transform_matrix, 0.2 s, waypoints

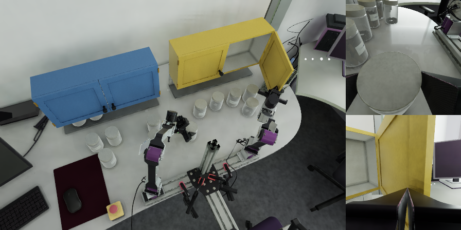R 245 -579 247, 61 -79 -1, -79 -61 0, 0. L 257 -46 98, -2 -81 -58, -100 1 1, 77. Camera -294 315 1273, 49 -21 -85, -38 -92 1
right matrix: 0.005 -0.791 0.612 0.245 -0.004 -0.612 -0.791 -0.579 1.000 0.002 -0.007 0.247; gripper: 0.000
left matrix: 0.004 -1.000 -0.019 0.257 -0.581 0.013 -0.814 -0.046 0.814 0.014 -0.581 0.098; gripper: 0.077

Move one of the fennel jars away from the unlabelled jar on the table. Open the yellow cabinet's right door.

right matrix: 0.006 -0.787 0.616 0.233 0.003 -0.616 -0.788 -0.614 1.000 0.006 -0.001 0.249
left matrix: 0.004 -1.000 -0.021 0.256 -0.581 0.015 -0.814 -0.046 0.814 0.015 -0.581 0.097; gripper: 0.036
